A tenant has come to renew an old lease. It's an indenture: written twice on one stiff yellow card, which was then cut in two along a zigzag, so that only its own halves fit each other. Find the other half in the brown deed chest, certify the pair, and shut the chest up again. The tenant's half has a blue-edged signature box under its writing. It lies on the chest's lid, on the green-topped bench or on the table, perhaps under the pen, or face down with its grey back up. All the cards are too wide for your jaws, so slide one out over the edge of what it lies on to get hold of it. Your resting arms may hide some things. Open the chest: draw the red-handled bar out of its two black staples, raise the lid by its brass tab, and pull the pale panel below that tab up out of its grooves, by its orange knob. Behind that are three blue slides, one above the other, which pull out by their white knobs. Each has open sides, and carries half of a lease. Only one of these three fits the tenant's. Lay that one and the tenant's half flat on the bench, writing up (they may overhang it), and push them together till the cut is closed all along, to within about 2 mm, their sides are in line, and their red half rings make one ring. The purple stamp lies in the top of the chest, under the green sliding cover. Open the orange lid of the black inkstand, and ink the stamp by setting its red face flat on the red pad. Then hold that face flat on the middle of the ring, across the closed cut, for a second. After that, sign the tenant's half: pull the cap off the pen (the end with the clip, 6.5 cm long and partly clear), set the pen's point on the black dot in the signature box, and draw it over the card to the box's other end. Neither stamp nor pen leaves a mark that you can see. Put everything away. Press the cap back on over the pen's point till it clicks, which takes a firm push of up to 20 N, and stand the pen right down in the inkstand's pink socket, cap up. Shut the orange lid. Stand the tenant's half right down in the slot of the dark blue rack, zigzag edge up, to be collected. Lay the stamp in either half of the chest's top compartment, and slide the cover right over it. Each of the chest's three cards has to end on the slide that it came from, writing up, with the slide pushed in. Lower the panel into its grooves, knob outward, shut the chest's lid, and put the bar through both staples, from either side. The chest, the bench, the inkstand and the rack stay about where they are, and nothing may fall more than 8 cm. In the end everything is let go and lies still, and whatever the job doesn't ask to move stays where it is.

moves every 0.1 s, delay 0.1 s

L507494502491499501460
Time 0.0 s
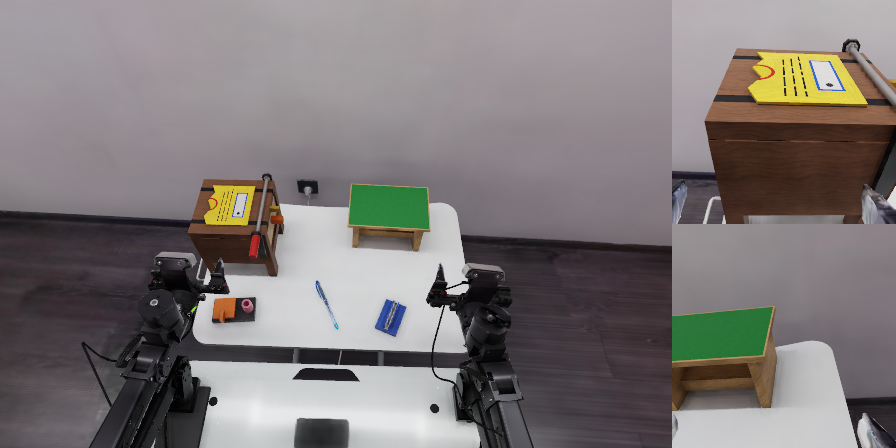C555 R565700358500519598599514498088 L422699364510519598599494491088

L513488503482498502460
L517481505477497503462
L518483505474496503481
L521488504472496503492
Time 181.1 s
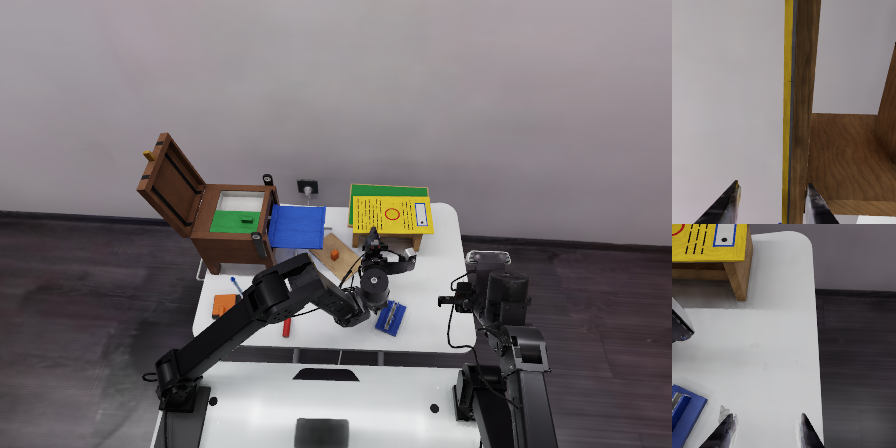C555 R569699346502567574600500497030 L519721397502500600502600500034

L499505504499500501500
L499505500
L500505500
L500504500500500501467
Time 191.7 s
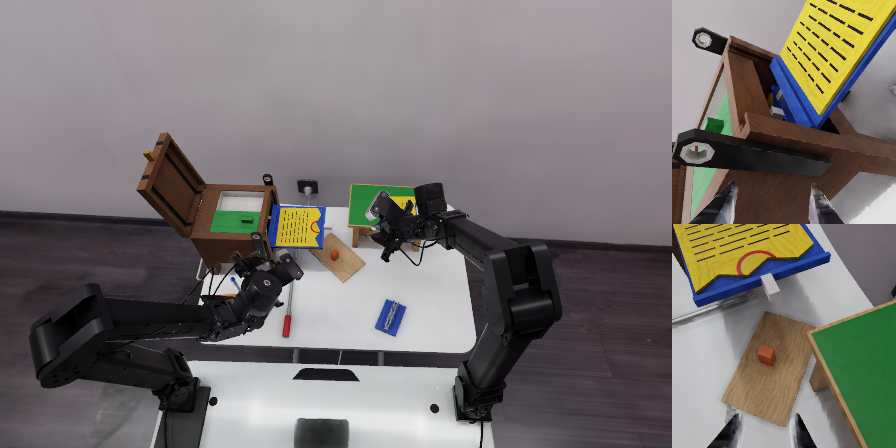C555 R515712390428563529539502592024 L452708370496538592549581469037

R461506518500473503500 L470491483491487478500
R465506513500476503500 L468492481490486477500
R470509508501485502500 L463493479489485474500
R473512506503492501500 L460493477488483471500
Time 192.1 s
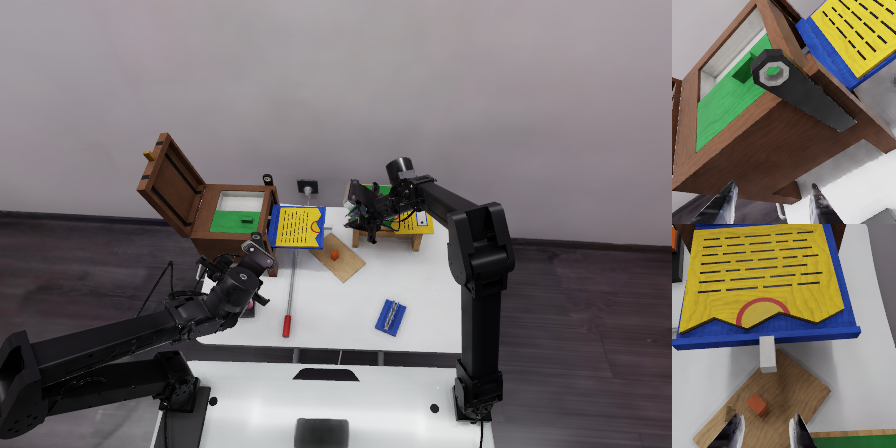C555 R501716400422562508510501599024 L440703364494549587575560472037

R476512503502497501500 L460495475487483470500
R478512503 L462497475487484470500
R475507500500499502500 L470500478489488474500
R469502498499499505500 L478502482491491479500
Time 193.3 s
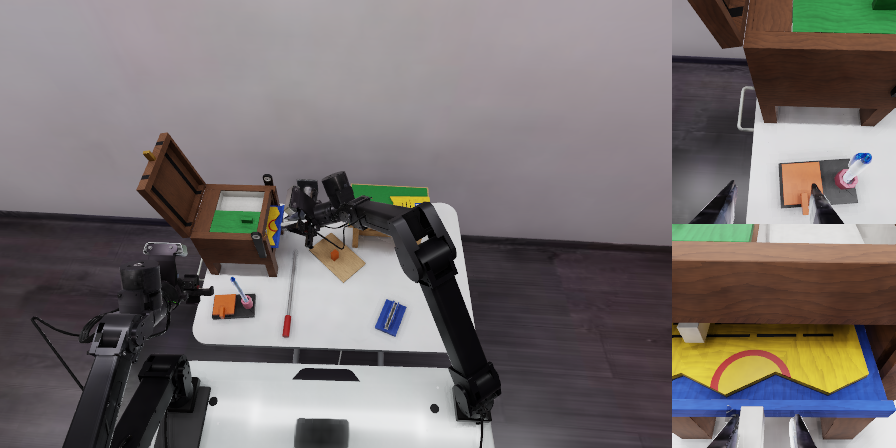C555 R459723403410543506505498600024 L416698352503567574600499498037

R468496498498500505500
R476499497497500501500
R487498496498499500500
R493496495500498501500
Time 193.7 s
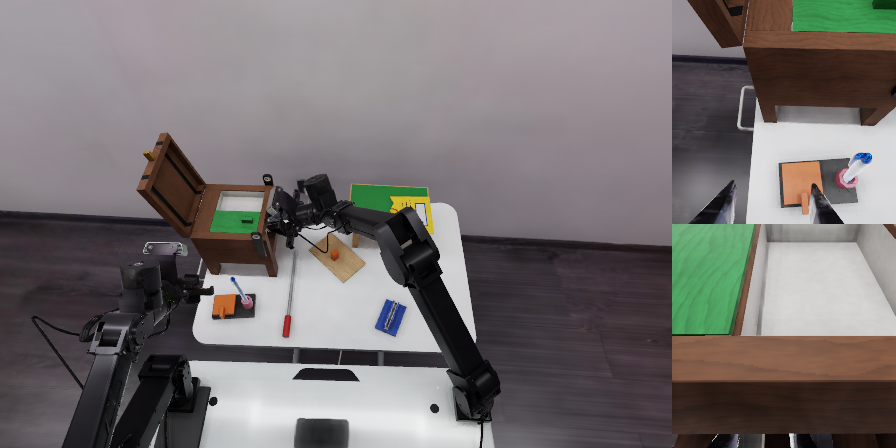C555 R448723403408538505506500600024 L416698352503567574600499498037

R504494495501498502500
R511492495502497503500
R517492495501497503500
R519489498502498503500
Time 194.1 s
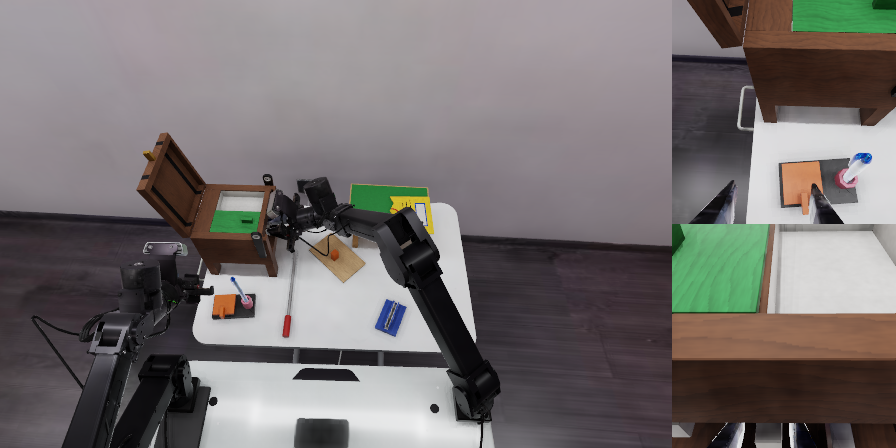C555 R450724401408538503504501600024 L416698352503567574600499498037

R520489500501499501500
R517491498500500500500
R510492497
R503493496
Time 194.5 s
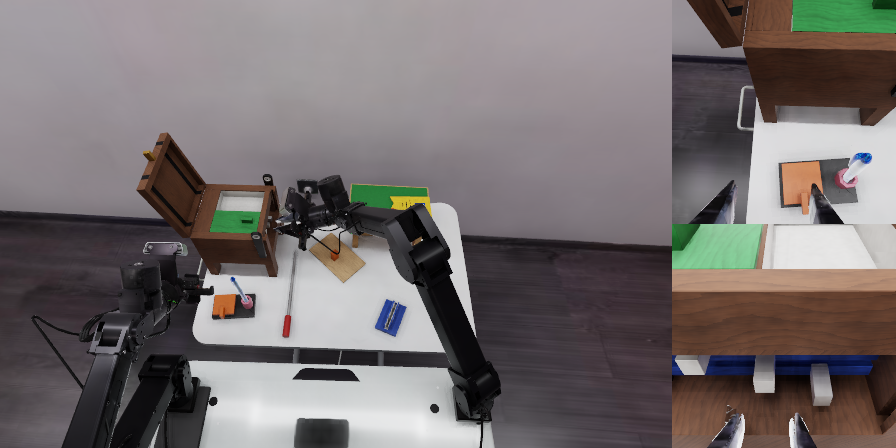C555 R457723402408538505505500600024 L416698352503567574600499498037

R500493496
R500493496
R500493496
R499493496
R499495497
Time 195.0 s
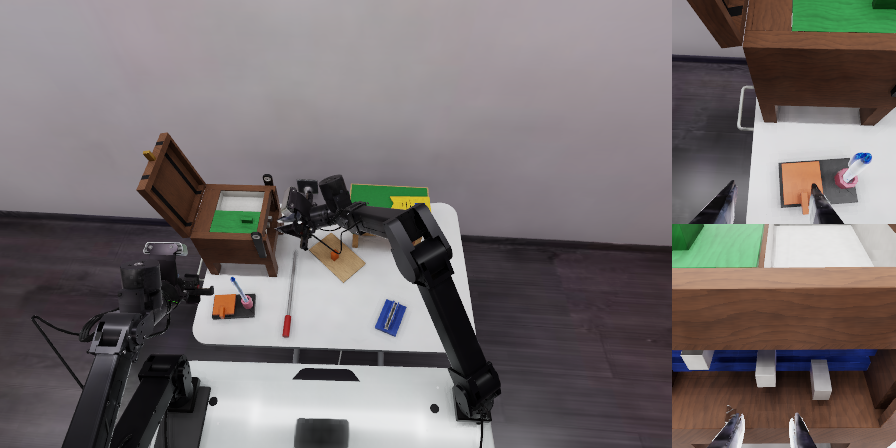C555 R457722402408538505505500600024 L416698352503567574600499498037

R500497498
hold
hold
hold
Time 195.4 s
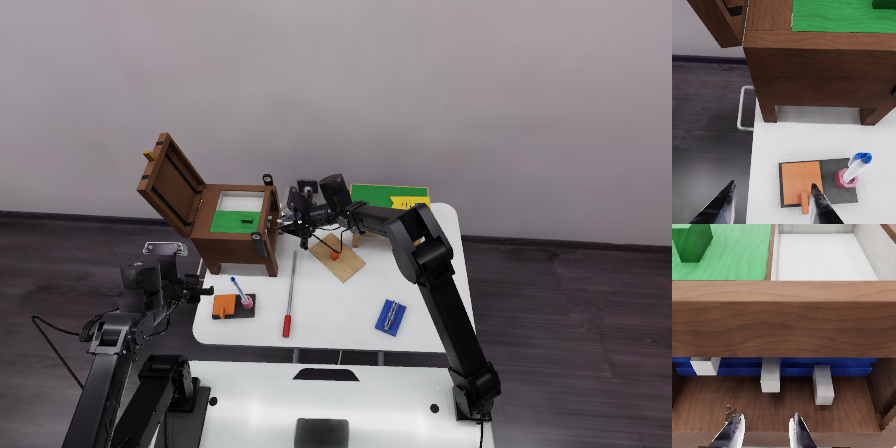C555 R457721401407538504505500600024 L416698352503567574600499498037

hold
R506505499502497493513
R513510498504495485512
R517513496507493480508
R520514496508492479500
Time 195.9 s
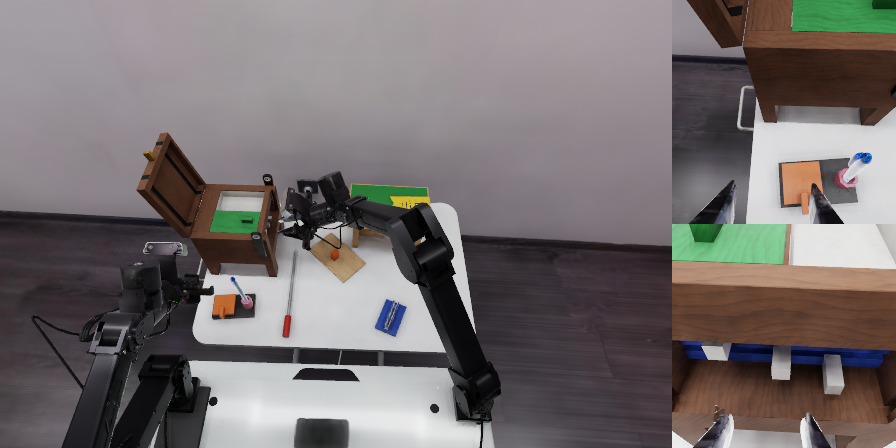C555 R459723400412547500499498600035 L416698352503567574600499498037

R522514495509491477500
R524515495509489475500
R529520493510487470500
R532524491511486466500
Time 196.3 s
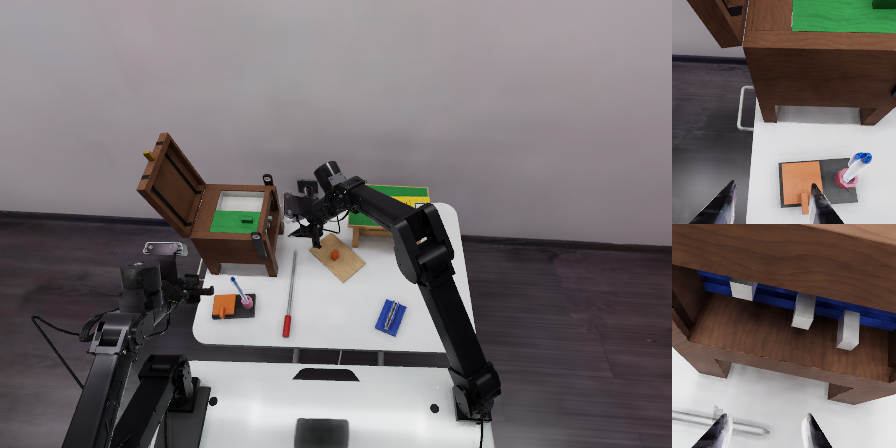C555 R467724399427569497485488598035 L416698352503567574600499498037

R536527489512484463500
R536525488512483462500
R538524489512483461500
R539522491513483461500
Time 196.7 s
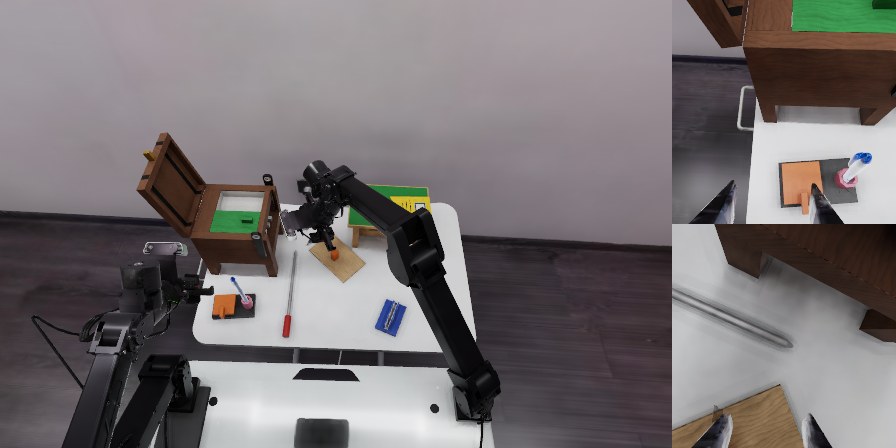C555 R478730396463593499460485590035 L416698352503567574600499498037

R537520492513484462500
R536518493513484463500
R528516496511487470500
R521514498508490477500
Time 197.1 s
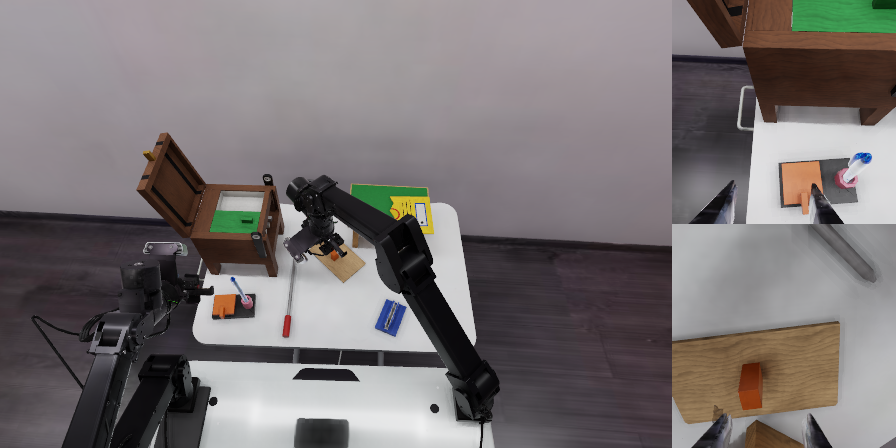C555 R489736393505599511437494578035 L416698352503567574600499498037

R513510500505495487500
R509506500502498493500
R506504501501500496500
R505502502501500497500
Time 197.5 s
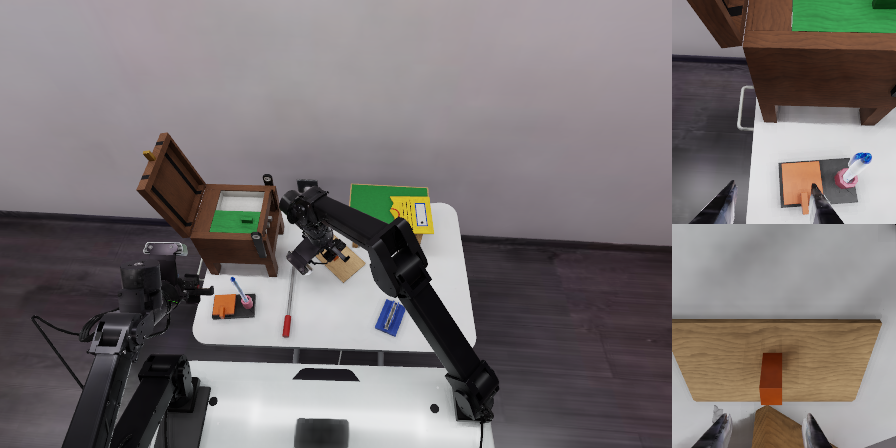C555 R491738391516597517431499572035 L416698352503567574600499498037

R505502502501500497500
R504502501
R503502500
R503502500
